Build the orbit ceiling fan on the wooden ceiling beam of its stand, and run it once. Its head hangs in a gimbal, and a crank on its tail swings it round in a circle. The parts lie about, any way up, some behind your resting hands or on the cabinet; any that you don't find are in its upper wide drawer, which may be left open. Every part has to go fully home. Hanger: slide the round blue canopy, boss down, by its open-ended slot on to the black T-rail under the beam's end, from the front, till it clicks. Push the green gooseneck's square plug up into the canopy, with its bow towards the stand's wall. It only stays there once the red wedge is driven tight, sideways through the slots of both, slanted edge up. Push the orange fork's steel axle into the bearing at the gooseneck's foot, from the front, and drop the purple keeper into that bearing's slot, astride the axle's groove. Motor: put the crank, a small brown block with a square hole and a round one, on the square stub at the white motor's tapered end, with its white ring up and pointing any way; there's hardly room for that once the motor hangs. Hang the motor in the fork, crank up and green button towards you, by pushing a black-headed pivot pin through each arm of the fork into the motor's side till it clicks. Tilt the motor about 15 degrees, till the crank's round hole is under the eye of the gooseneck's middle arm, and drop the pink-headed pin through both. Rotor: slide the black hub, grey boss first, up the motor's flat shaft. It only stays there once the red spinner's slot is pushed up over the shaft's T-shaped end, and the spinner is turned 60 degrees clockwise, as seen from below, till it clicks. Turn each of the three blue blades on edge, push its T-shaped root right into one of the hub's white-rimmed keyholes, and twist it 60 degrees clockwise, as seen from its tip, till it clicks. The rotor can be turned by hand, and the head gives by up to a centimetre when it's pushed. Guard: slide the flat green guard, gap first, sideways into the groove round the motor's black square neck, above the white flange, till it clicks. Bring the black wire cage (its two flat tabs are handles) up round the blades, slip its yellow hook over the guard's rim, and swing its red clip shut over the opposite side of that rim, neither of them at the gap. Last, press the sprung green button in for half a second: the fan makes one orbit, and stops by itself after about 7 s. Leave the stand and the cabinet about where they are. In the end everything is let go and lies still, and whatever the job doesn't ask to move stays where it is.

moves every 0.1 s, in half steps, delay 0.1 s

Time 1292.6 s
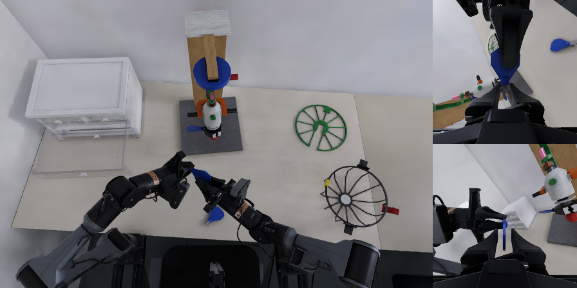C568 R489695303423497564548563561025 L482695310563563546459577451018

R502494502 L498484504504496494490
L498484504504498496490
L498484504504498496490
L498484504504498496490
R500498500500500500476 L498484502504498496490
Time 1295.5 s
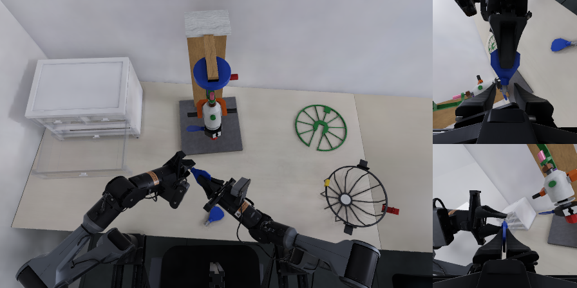C568 R489695303424496565548563561004 L482695310563562547459577451034

L498486502
L498486502
L498486502
L490480499502496496500
L484474495502496496500
L473464484
L464456476
L460450474502496494500
L458452477500494494500
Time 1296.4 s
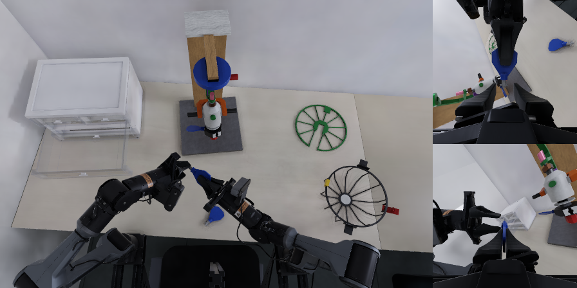C568 R489695303424496565548563561004 L478691307562562547460577451034

R511514521505508490498 L459464489495484490500
R523528541509516479498 L460474499491476489500
R534540558512524469498 L461486510485468485500
R538550564512526463498 L461494518483462481500
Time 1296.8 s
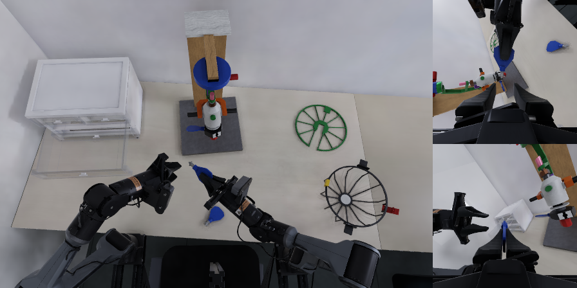C568 R492696307428498569556556561004 L472688306560562550469576443034

R540554564509526459498 L459498521483458481500
R542554563509526459498 L459502521481456479500
R546554561507524459498 L457506523483456479500
R548552559507524459498 L457506525483454479500
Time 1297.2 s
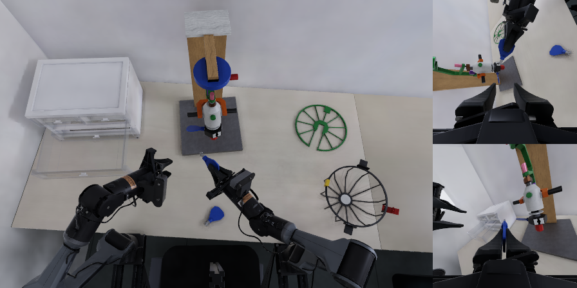C568 R499704317438508578575538555004 L466689309554563556490570430034

R550550557505522460498 L457504523485454477500
R550550555503522460498 L457502525487454477500
R543546551502518464498 L455502523489454477500
R537542548500516468498 L455502521489456477500
